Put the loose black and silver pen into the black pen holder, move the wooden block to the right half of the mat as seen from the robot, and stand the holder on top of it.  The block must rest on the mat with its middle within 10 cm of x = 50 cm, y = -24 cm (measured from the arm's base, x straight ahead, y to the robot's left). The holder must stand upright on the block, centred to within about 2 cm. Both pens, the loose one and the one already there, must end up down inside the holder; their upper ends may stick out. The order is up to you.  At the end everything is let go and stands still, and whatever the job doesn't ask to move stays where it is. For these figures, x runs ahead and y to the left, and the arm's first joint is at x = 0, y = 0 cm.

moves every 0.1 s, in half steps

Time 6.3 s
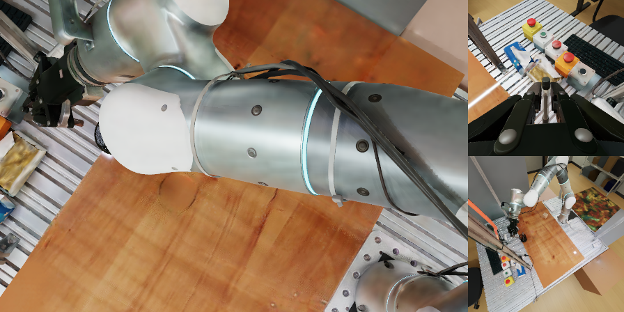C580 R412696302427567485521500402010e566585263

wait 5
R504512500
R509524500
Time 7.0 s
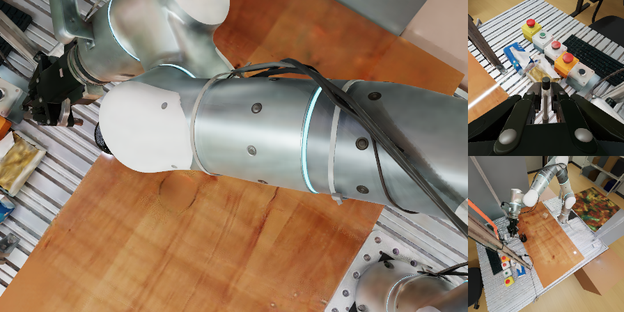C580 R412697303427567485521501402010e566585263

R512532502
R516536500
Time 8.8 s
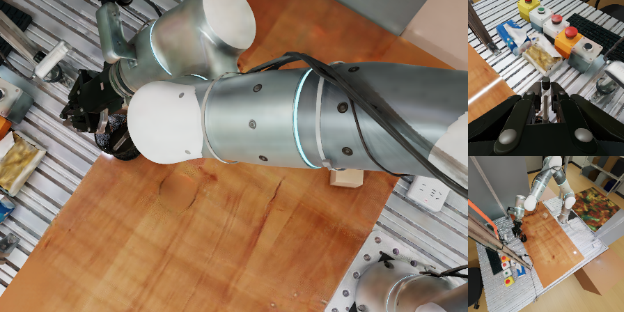C580 R421719305427567485521501402010e565592273

R514534499
R514534499
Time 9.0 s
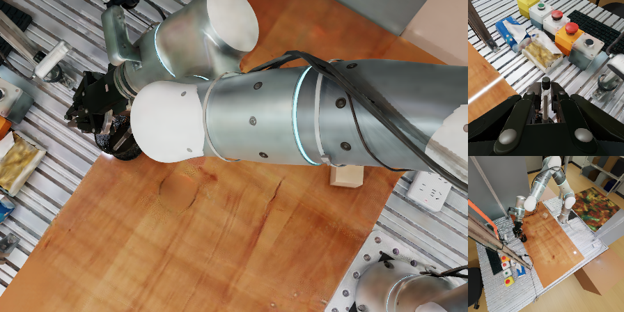C580 R422722305427567485521501402010e565593275

R514534499
R511524497
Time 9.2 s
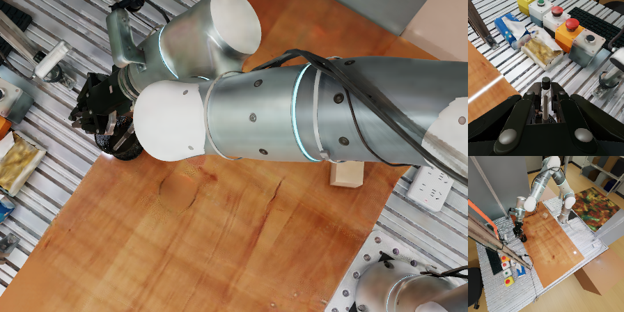C580 R423724306427567485521500402010e565594276

R511524497
R512526500
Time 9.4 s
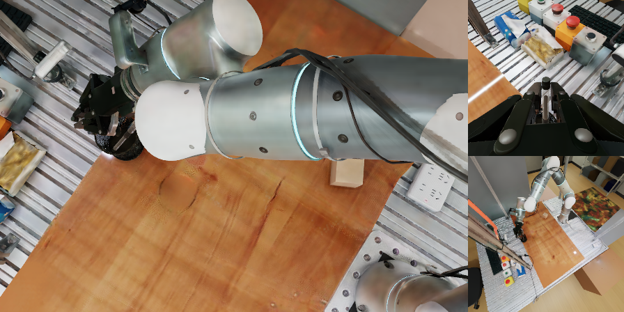C580 R423726306427567485521501402010e565594277

R514534499
R516536500
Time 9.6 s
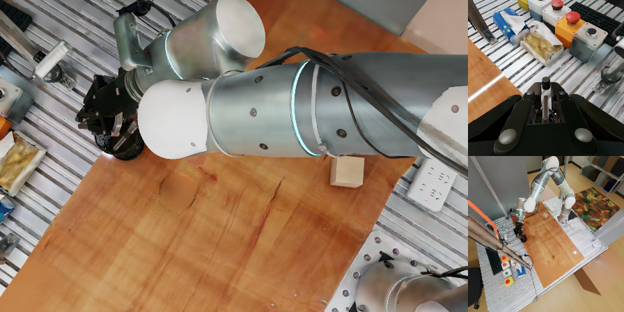C580 R424729306427567485521501402010e565596279

R515534497
R514534499
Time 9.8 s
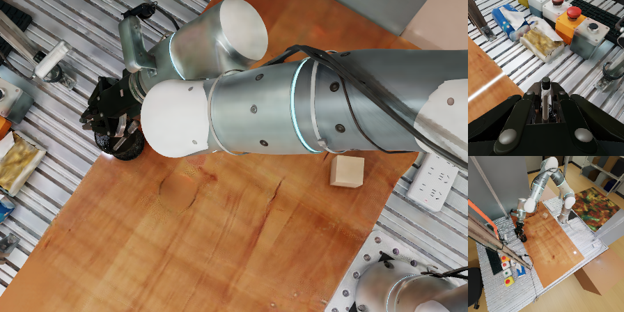C580 R426732306427567485521501402010e565597281

R514534499
R511524497
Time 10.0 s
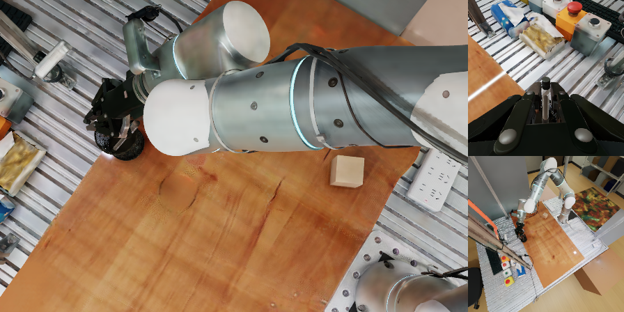C580 R427734307427567485521500402010e565598282

R509518496
R506512497
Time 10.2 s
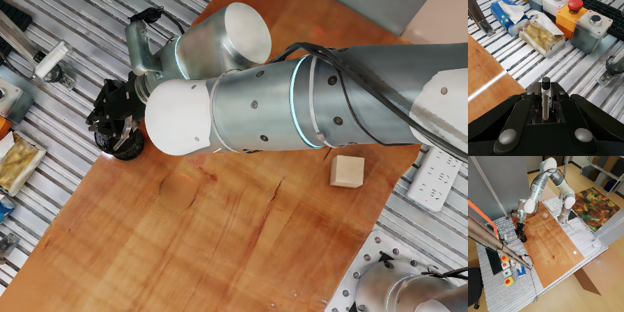C580 R427735307427567485521500402010e565599283

R505510498500500500521
R504506497500500500521
